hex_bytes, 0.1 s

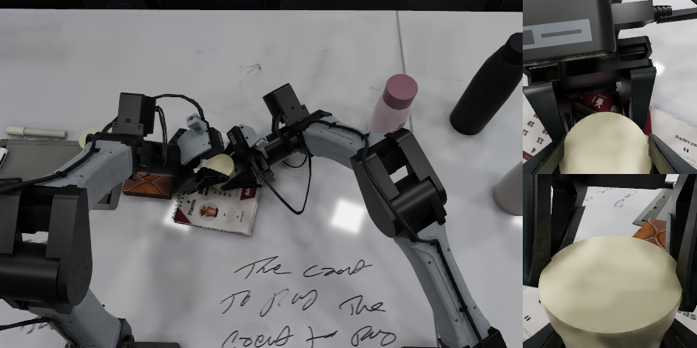R -88 861 394, -89 21 -41, -42 2 91, 49. L -92 815 394, 78 60 17, 25 -4 -97, 51. Camera 900, -1 91 42, 100 1 0

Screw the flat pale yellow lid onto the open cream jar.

800800800800800800EDB8047FC7F578B80085B845
